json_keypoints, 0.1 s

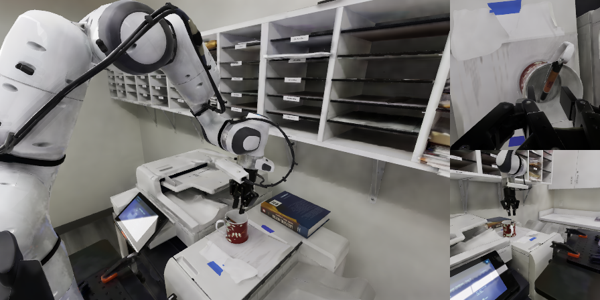R 552 -41 147, -18 9 -98, 21 98 5, 35. Camera 10 -467 616, 70 63 -33, 67 -74 -1
{"arm": {"points": [574.2, -52.3, 264.6, 546.6, -67.8, 145.6, 558.3, -14.4, 148.5]}}

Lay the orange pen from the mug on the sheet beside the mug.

{"arm": {"points": [588.8, -44.5, 254.9, 550.3, -56.4, 139.2, 563.1, -8.7, 140.6]}}
